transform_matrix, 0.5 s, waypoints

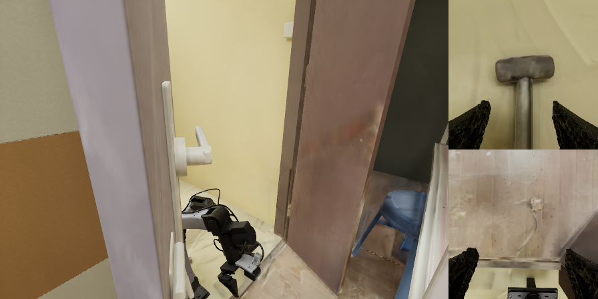R 268 -156 424, 46 1 -89, 1 -100 0, 94. L -347 -212 86, -21 -59 -78, -94 35 -1, 68. Camera 581 -607 1107, -63 70 -34, 74 67 0
right matrix: 0.890 0.013 0.455 0.268 0.011 -1.000 0.007 -0.156 0.455 -0.001 -0.890 0.424; gripper: 0.094
left matrix: -0.274 -0.938 -0.213 -0.347 -0.729 0.347 -0.591 -0.212 0.628 -0.007 -0.778 0.086; gripper: 0.068

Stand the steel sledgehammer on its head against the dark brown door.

left matrix: -0.268 -0.940 -0.213 -0.351 -0.722 0.342 -0.602 -0.210 0.639 -0.007 -0.770 0.050
